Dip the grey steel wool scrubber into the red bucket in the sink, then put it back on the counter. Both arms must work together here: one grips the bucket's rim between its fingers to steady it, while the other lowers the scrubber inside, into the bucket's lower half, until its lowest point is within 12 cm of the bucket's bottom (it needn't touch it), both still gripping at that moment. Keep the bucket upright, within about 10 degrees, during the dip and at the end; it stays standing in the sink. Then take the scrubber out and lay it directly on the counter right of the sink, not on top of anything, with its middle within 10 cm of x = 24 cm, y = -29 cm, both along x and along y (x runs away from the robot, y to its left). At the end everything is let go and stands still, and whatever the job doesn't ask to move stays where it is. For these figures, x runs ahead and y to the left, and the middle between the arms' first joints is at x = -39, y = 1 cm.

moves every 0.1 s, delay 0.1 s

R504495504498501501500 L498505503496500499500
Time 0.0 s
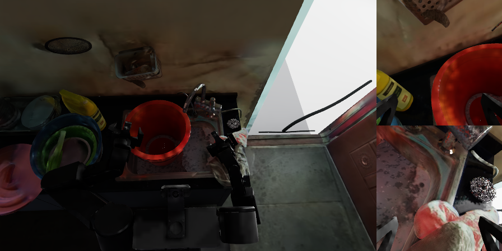C560 R541775385495563578585463536099e578789294 L433723377498533594594533490099e365728316

R510490507497502502500 L495509506491499498500
R518480516496504503500 L490512512487497496494
R527479521493506503500 L487515517483496495494
R533480526491508504492e530470537 L484515520482495495492e496481500
R535485526488510505492e563443535 L483515521482495494500e496478500
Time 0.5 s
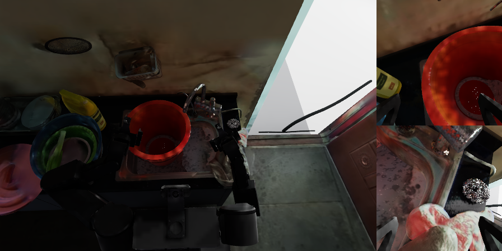C560 R546767391492571570590476535096e583781304 L433733381504559580596519481091e364726316

R537492524486509502493 L479515521481494496494
R537496522486508500500 L477520521479494496500
R528500522486508504495e533447523 L479518522480494495494
R525503522486507503500e524451522 L481516523481494494500e501483505
R530504521488509501495 L485517523481495494493e503480509
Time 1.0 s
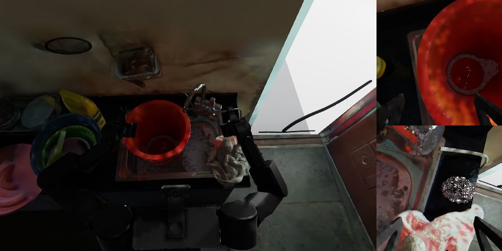C560 R558765401492586550595491530085e603757318 L426744388511584553598499482080e364721317

R525507519489509503500 L482517522481495497500
R513513514490506504500 L485519518482495496495
R512514512492505502500 L491517517486497496500
R508511508495504502500e505483507 L495511512490498497500e505484509
R504510506496503501500e506482506 L494506510493497499500e503479507
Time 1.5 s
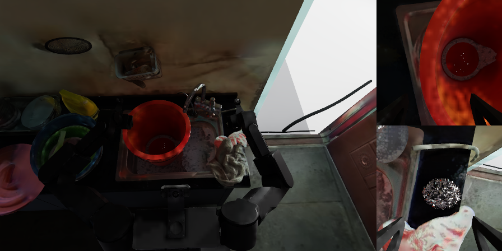C560 R563769409490592538598502521082e605748324 L422752395517594528598486486073e366717321

R509505502498502498500 L492501506497498502500
R509500502 L494501504
R506499501 L497502501
R505499501 L498502500
R505500501 L498501500
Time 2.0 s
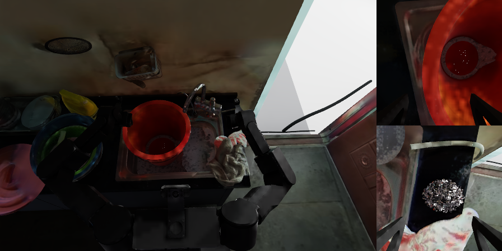C560 R564771409492593536598500521082e606744325 L421752397516595527598487488073e367713323

R505499501 L498501500
R503499500 L498501501
hold
hold
hold
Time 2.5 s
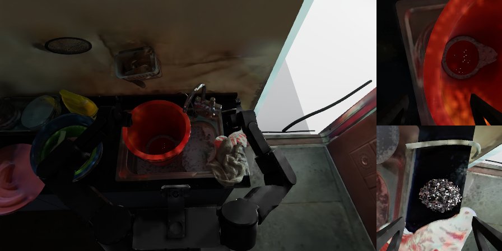C560 R565771409492593536598500520082e606744325 L420752397515595526599487489073e367713323

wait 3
R499509504 L502509502
R499519508 L503518504
R498530510e496498507 L506529505
R495537510e494498509 L510536505e508504510
R496534507496499498500 L511532504e508500510
R498524509 L506524504
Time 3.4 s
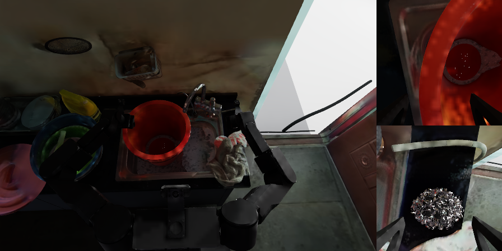C560 R567781413493593537598500518082e606743326 L422765399515596525599487489073e368715325

R491517508 L505512506
R488515505 L506510503
R490509503e497497506 L505509500
R492507501e498496505 L504506499
R494503500 L504504500
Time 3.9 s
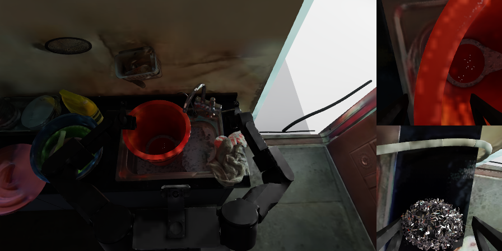C560 R565786416493593536598500519082e604744328 L422767401515595526599487489073e369715326

R496502500 L504504500
R496501500500500500460 L504504500500501500460
R496501501500500500460 L504504499500501500460
R496502500500499500460 L503503499500501500460
R498501500500499500460 L502501500500500500463
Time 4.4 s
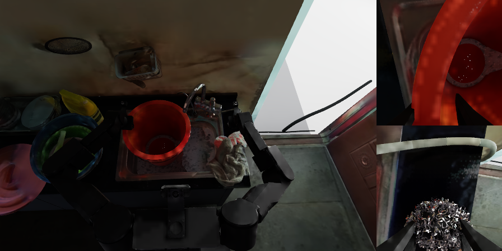C560 R565786416493593536598500518042e604743328 L423768400515595526599487489022e370716326

R498501500500499500460 L502500500500500500478
R498501500500500500460
R499501500500500500460
hold
hold
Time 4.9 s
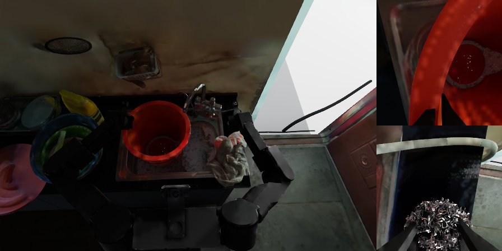C560 R565786416493593536598500519042e605742328 L423768401516595526598487489005e370716327

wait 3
R498494496500498500490
R497486493500496500490
R497470487500492500490
R499455483501490500490
R497445476503489498490e524466488
R487442469502487499490e522463489
R472454462500485496490
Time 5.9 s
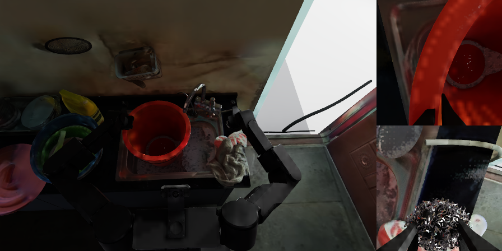C560 R559768405486594532593502537042e609735327 L423768401516595526599487489005e370716327

R461466461499487497490
R452477458498487497490
R449479458498487498490e498468514
R448477459499486497490
R451478459499486496490
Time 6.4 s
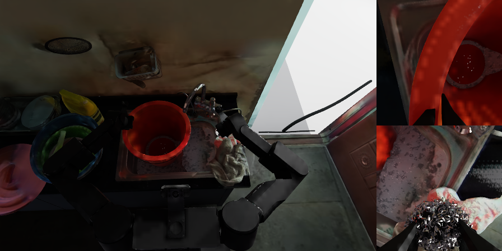C560 R539755385485596525585500553042e608722331 L423768401516595526599487489005e370716327

R445483460497487498490e479463529
R440484464498487497490e468463537
R437486474500490497490
R435490481499492499490
R432496493499495500490
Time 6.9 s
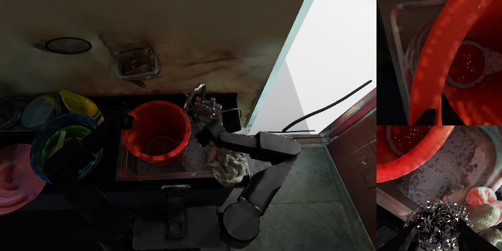C560 R511749370484597518576501564042e592708347 L423768401516595526599487489005e370716327

R434498503500499500490e435482538
R436503514501503499490e433483532
R440506520501504498490
R445521522497504498490
R451533522494505496490
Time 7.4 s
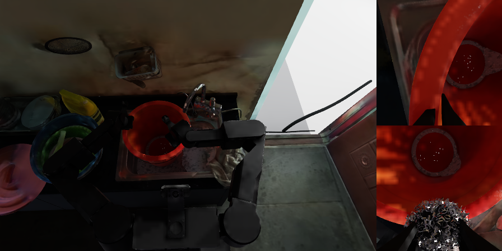C560 R479751373485597518577500564042e561704361 L423768401516595526599487489005e370716327

R467552519490505493490e451512509
R479561516488503491490e458513505
R493563517488503489490
R495566516487504490490
R495565511486503490490
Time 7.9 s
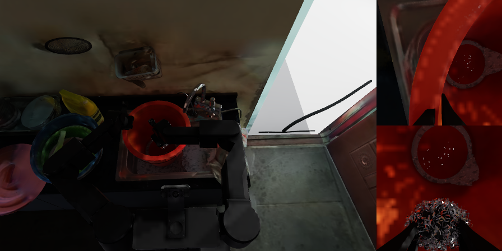C560 R468779380500600500578500563042e539711364 L423768401516595526599487489005e370716327

R495559510487503490490e459519497
R496547511491503492490e462511496
R499537514495502493490
R500526509495503496490
R501522504496503496490
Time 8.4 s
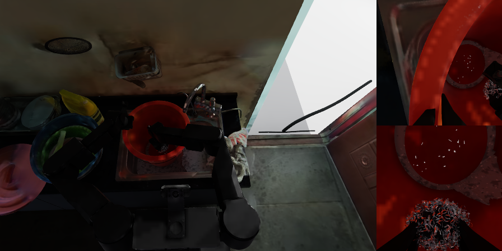C560 R465800383512598485578500562042e525720362 L423768401516595526599487489005e370716327

R500511502498501498490e488500498
R498504501e492496499
R501499502
R500497503
R499497502
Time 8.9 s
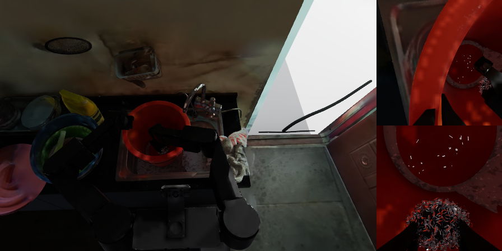C560 R465804382514597481579500562042e521722361 L423768401516595526599487489005e370716327

R499498502
R499498502
R499498501
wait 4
R501488498502500502490
R502477497505500504490
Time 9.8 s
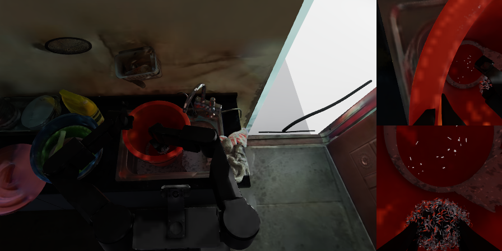C560 R465802383514598483579499561042e523718361 L423768401516595526599487489005e370716327

R505456493508499507490
R514447494510501508490
R516439492512499510490e546458504
R511437488512498510490e541458501 Le500492501
R513436485512497509490 Le500491501
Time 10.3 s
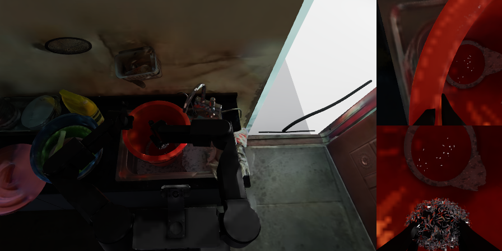C560 R467776380500600502580499559042e537705363 L424768401516595527598487489005e370716327

R513438486512498510490
R528446484510498509490
R539451483509497507490
R554467481505496504490 L499499499500501500540
R560478480503495502490 L499499499500501500540
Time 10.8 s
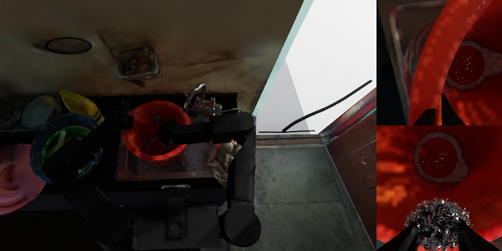C560 R480751374486597518578499563042e559691359 L424768401516595527598487488013e370714327

R566491481500496501490 L498498500500499500540
R568495483499497500490 L497496502500499500538e500491500
R569500493500500500490 L497495502501499500525e499490500
R569503501501502500490 L495493503501499501512
R567510514501507501490 L495485499
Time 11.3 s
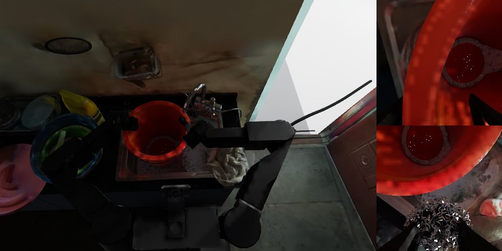C560 R510748370483597518574500568042e589688347 L424768400515595526598487487071e370712327

R565512524502510501490 L495478495
R559516533502512501490 L493464493
R558520540502515502490 L493457492
R556522543502516502490 L495460493
R557521544502516502490 L497464495503500499500
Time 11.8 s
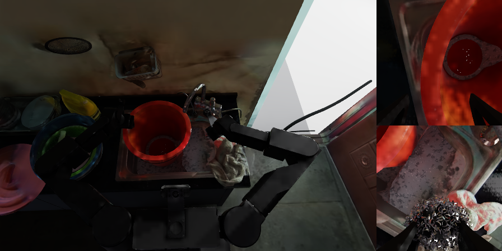C560 R534754386483595526583499556042e606693335 L421754396514596525599488488072e368706324

R557521544502516502490 L498474495e496478492
R559522544502517501490 L498480497e497478493
R557529543501518501490e505523499 L495489499
R553536542501519501490e500527504 L498497499
R539543535500519501490
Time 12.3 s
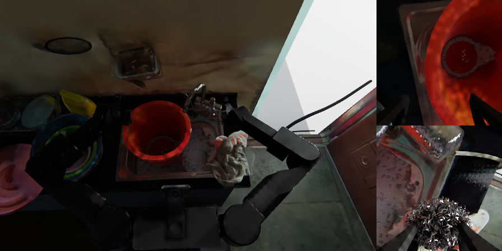C560 R556765408487593534594501534042e607700334 L420746395515595526599488487072e366698322

R527542530500517500490
R509539523500512500490 Le501489499
R506536516499511500490 Le501487499
R507528510499509500490 L496497501
R506521507499506500490 L499497501
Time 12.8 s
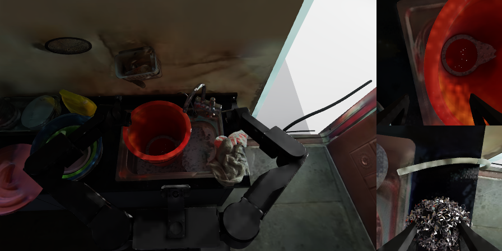C560 R562781420496593537599499514042e603710340 L420747394515596526599488488072e367696321

R503514504499503501490
R502512501e498512501 L501499501
R502508499e501510499
R502506499 Le501492500
R501503499 Le501493500
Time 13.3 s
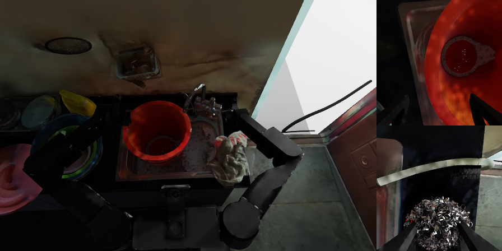C560 R563785421495593537599501511042e601713341 L421746395516595526598487488072e367696321

R501502499
R501503499
R500502499
R501503499
R501502499
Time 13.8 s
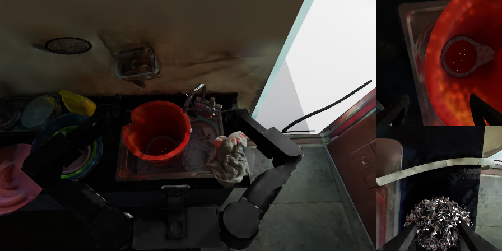C560 R563785421495593537599501511042e601713341 L420746395515595527599488488072e367694321

hold
hold
hold
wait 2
R500500500500501500539
R501500500500501500539
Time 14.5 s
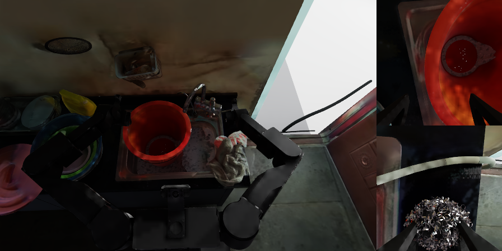C560 R563786421496593537599501510046e601714341 L420747395515595526599488488072e367694321

R500500500500500500534
R499501500500500500513
hold
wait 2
R500494497
R500488495
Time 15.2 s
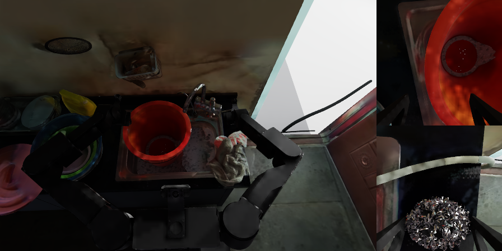C560 R563786421496593537600500509079e602713340 L420747395515595526599488488072e367694321

R501474490
R502460488
R508453486
R508456485
R505467487
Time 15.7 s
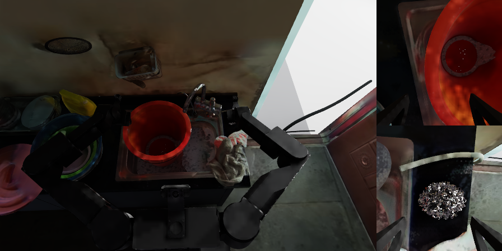C560 R563772415496593536600500510079e605708337 L420747395515595526599488488072e367694321

R503475490
R505486494e508499491
R506491497e506502493
R506496498
R508502496
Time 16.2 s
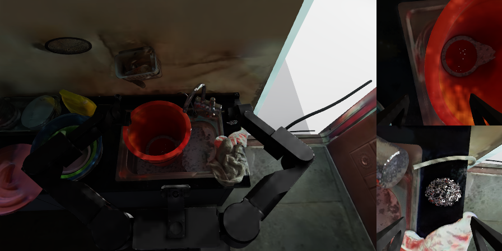C560 R561765414495593537599501511079e608705334 L420747395515595526599488488072e367694321

R508501496
R508501496
R506500497
R502500499
hold
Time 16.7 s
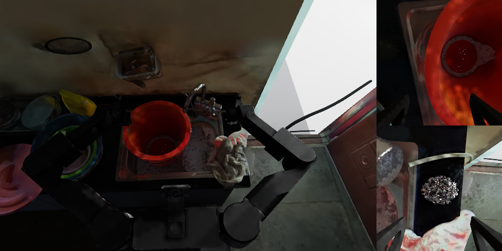C560 R563765413496593537599501510079e608705334 L420747395515595526599488488072e367694321

hold
hold
hold
hold
hold
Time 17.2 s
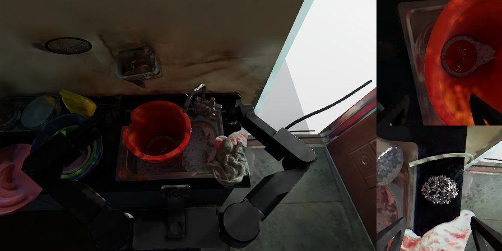C560 R563765413495593537599501510079e608705334 L420747395515595526599488488072e367694321

hold
hold
hold
hold
hold
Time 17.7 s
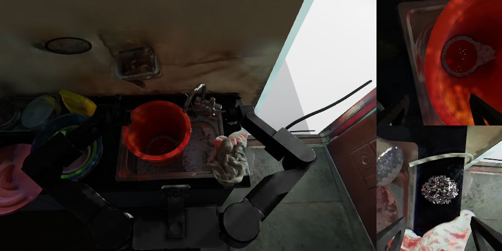C560 R563765413495593537599501510079e608705334 L420747395515595526599488488072e367694321

hold
hold
hold
hold
hold
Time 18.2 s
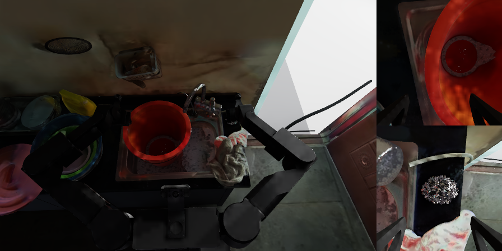C560 R563765413495593537599501510079e608705334 L420747395515595526599488488072e367694321

done
